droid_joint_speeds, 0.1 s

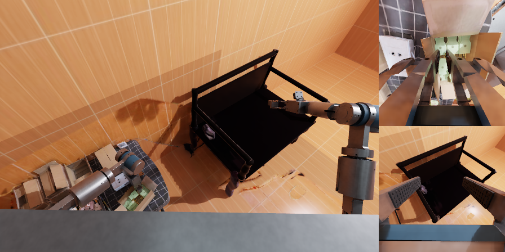R joints 121 -75 -84 -94 18 77 -5, 639 -398 468, 76 1 -65, 0 -100 -1, 93. L joints -98 -93 125 -63 -2 75 8, 373 283 58, -5 4 -100, -67 -74 1, 14. Torso joints 80. Base. Camera 53 1 1049, 61 1 -79, 1 -100 0

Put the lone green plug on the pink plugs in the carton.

[0.00, 0.00, 0.00, 0.00, 0.00, 0.00, 0.00, 0.01, -0.02, 0.01, -0.01, 0.04, -0.01, -0.02, 0.02, 1.00, 0.000, 0.000, 0.000, 0.00]
